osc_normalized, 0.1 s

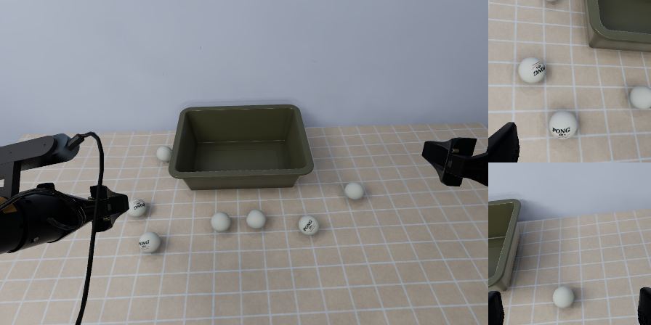R 287 -259 263, 87 9 -49, 3 -99 -12, 85. L 265 240 192, 67 -24 -70, -6 -96 27, 78. Camera 8 26 537, 70 1 -71, -1 -100 -2

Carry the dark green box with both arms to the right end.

[0.084, 0.039, 0.001, 0.015, 0.032, 0.011, -0.53, 0.095, -0.028, -0.010, -0.045, 0.050, -0.014, -0.34]
